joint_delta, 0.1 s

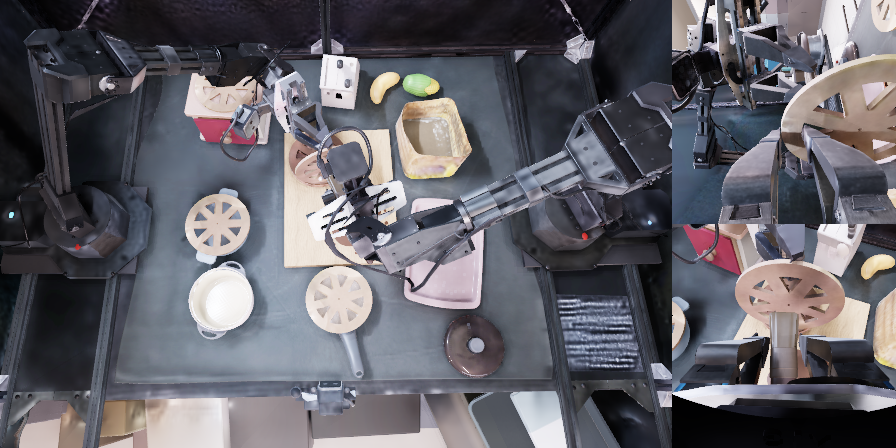R joints 19 12 4 -50 77 102, 8 -22 182, 70 27 -67, 37 -93 1, 24. L joints 38 30 7 -87 94 -144, 82 -1 201, -85 -52 1, -1 0 -100, 16. Camera -282 -15 874, 32 0 -95, -2 -100 -1

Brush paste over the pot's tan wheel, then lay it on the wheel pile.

R491501499497495503476 L500500500500500500484
